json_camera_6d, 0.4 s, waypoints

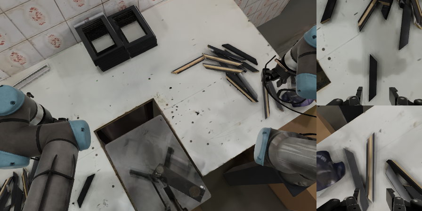R 432 -85 993, -3 32 95, -100 -7 -1, 49. L -363 77 909, 0 29 96, -100 -2 1, 49. Camera 971, 0 -31 -95
{"right": {"position": [0.432, -0.085, 0.993], "rotation": [-0.058, 0.944, -0.324, -0.998, -0.065, -0.011], "gripper": 0.049}, "left": {"position": [-0.363, 0.077, 0.909], "rotation": [-0.025, 0.956, -0.293, -1.000, -0.024, 0.006], "gripper": 0.049}}

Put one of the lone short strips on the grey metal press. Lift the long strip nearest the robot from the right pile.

{"right": {"position": [0.432, -0.083, 0.996], "rotation": [-0.063, 0.943, -0.328, -0.997, -0.070, -0.009], "gripper": 0.050}, "left": {"position": [-0.362, 0.077, 0.931], "rotation": [-0.046, 0.950, -0.308, -0.999, -0.043, 0.016], "gripper": 0.050}}
